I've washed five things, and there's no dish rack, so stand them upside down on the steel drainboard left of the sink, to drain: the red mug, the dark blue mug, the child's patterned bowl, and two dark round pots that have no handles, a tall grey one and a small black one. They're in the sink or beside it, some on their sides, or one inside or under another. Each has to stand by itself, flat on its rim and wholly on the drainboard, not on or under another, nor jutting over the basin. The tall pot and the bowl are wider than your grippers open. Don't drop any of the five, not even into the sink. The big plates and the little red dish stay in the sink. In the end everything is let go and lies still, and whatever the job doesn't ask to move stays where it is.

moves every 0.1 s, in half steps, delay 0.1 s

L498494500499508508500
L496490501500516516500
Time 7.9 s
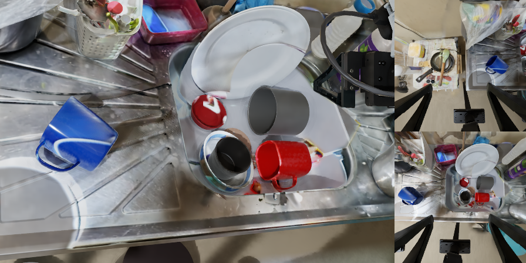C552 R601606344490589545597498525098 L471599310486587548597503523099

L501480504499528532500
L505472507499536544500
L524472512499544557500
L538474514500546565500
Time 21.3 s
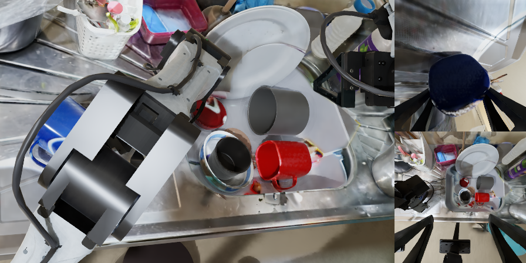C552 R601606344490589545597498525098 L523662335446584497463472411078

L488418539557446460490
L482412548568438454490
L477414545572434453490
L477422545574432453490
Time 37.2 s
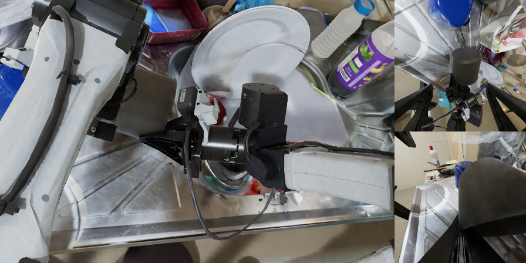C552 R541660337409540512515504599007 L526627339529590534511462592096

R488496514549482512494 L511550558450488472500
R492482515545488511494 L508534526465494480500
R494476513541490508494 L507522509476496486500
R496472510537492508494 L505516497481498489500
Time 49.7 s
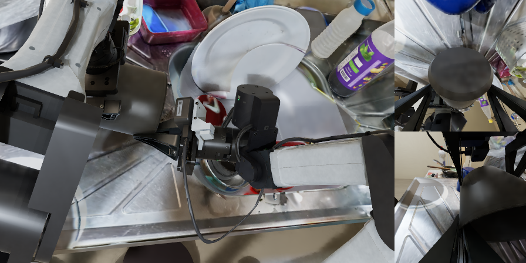C552 R539661339406532510504482598006 L530645352544589515497484599098

R502506500 L497494491498502500500
R502504502 L494486485496502501500
R502506502 L487468482
R502504502 L481452479
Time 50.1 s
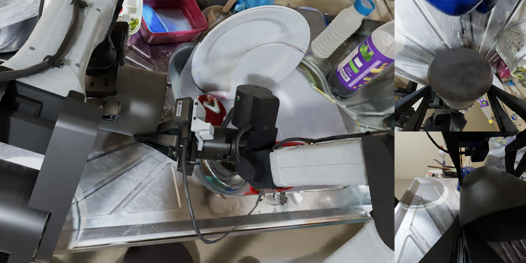C552 R539661338406532509504483598006 L530646352544589515497485599098

R504504503 L481440481500502500500
R505506505498506498495 L482434487
R507508505494506497495 L487438494508504499500
R507510505494506497495 L488442498510502500500
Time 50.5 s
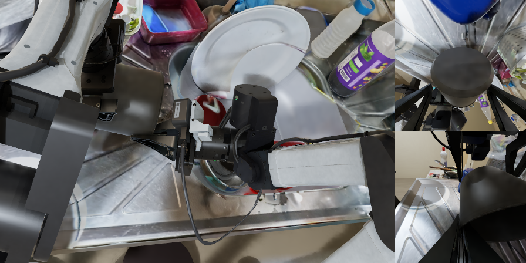C552 R538660338405531508502480598006 L528643350543589512496488599098

R508512503492506497495 L492448501510502498500
R508512503492506497495 L491450503512502498500
R508512503492506497495 L491450503512502498500
R508510503492506497495 L493450503512502498500
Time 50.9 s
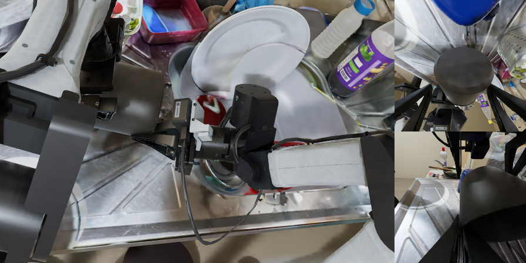C552 R538660338405531509503480598006 L528643349543590511496489599098

R506510503494504497495 L493450503512502498500
R504508501496504497495 L493450505512502498500
R502506498 L495454505512502498500
R499504494 L499458508514502498500
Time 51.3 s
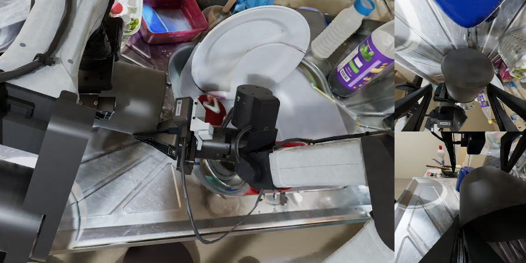C552 R539661340406533512506482598006 L527641348543590510496491599098

R496502487498494502495 L502466514516502499500
R494500485498494502495 L503478517512502498500
R494500487498494502495 L504492515508502499500
R494500487498494502495 L502502512
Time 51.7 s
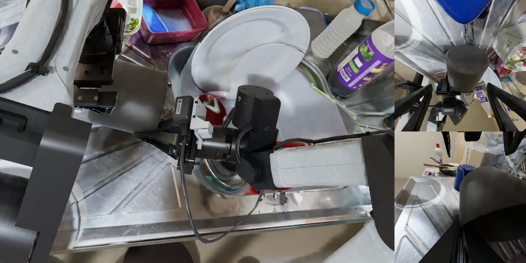C552 R540662340407533513508482598006 L526636348543589514497486599098

R495498491500494502495 L502506510
R497498491 L502506510
R497498491 L501508506
R497500493 L501508506
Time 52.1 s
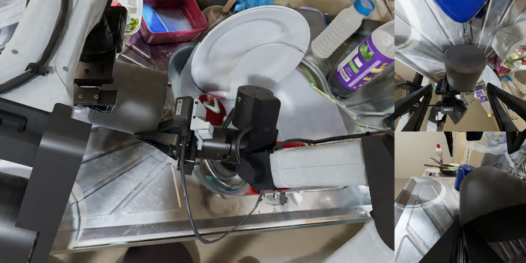C552 R540662340406533513507482598006 L526636348543589515498485599098

R499500496 L501508504
R499502496 L502508502
L500508500
L500508500
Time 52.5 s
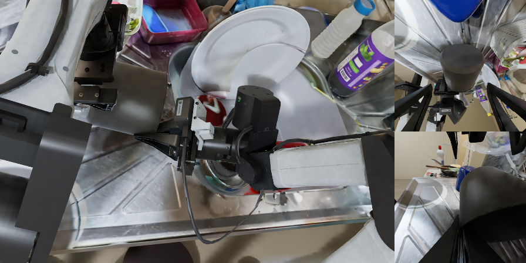C552 R539661339406532511506483598006 L527635349544589516498483599098

L500508498
L500508498
L500508498
L500508498
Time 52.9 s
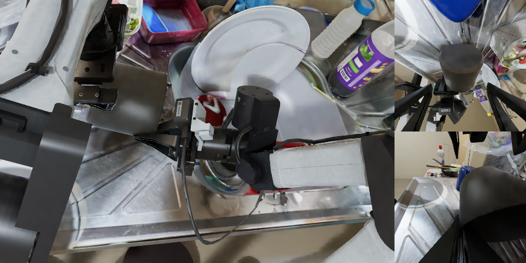C552 R539661339406532511505482598006 L527635349544589516498483599098

L500508498
L503510505499502496500
L509512509502506490500
L508526515502508484500
L505536521503510482500
L501550522499508482500
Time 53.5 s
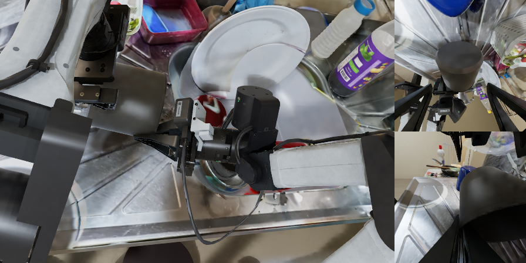C552 R539661339406532511505483598006 L528637351548587516499482598098

L503556523499506484500
L510550516498504488500
L517542509497502491500
L517528505
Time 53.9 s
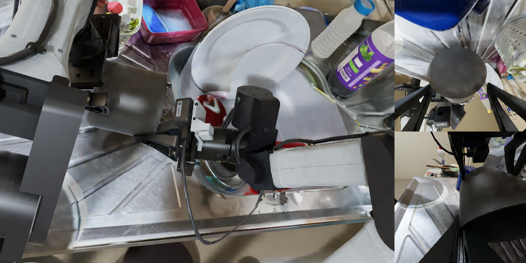C552 R539661339406532511505483598006 L528645353553584513501484599098

L520522499497502495500
L514518500
L514516500
L514514500
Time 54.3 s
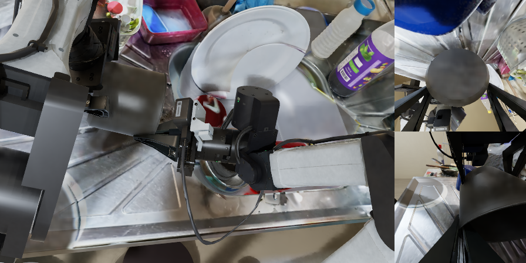C552 R539662339406533511506483598006 L528647354554583512501485599098

L512514500
L512512500
L512512500
L510510500
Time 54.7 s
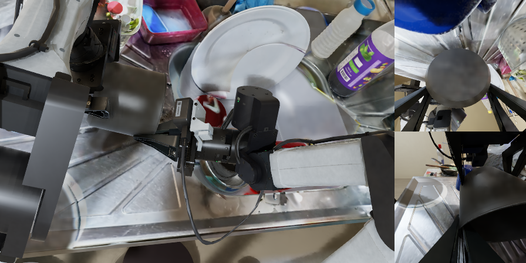C552 R540662339406533511506483598006 L529648353555583512501485599098

L506508501
R498496500 L506506501
R498496500 L506504501
R498494500 L504504501
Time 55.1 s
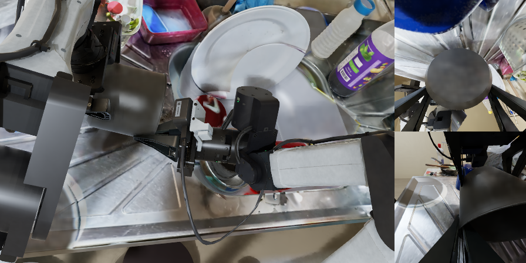C552 R540662339407534512506483598006 L529649353555583512501485599099

R498494500 L504502501
R498494500 L504502501
R498494500
R498494500
R498494500
R498494500 L497498493498502500500
R498494500 L494494487496502501500
R498494500 L484482483
R498494500 L473472482
R498494500 L468464485
R498494500 L464456486500502500500
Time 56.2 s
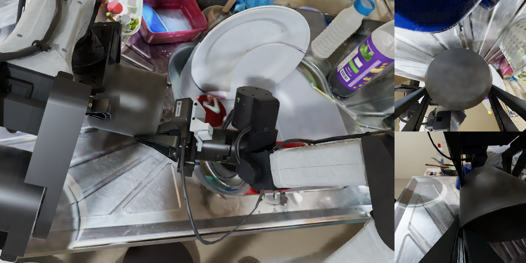C552 R540662339406534511506484598006 L529649353555583511501486599099

L465456491
R499502504 L466462497506500501500
R501504506 L469468501508500503500
R501506504 L473474506509498505500
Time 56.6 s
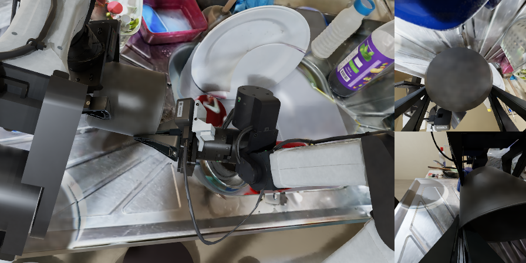C552 R539661338405531510504483598006 L529647353557582510501487599099

R501506504 L481484507509498505500
R501506504 L487492508507498505500
R501506504 L495500507507498505500
R501506504 L499506504505498505500
L502508502503498507500
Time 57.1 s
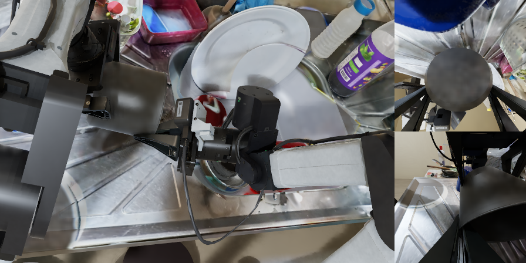C552 R539661339406532511505482598006 L529648353557581511501486599099

L504508499501500506500
L503504496
R498496498 L503504494
R498496498 L503504494
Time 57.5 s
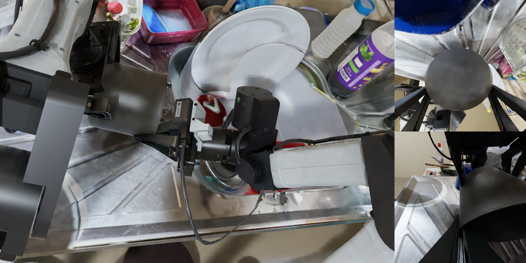C552 R540662339407534512506482598006 L529649354556582512500485599099

R498496498 L503504494
R498494498 L503502492
R498496498 L501502492
R498496498 L501502492
R498496498 L501502492
R498496498 L501502492
R498496498 L501502492
R498496498 L501502492
R498496498 L501502492
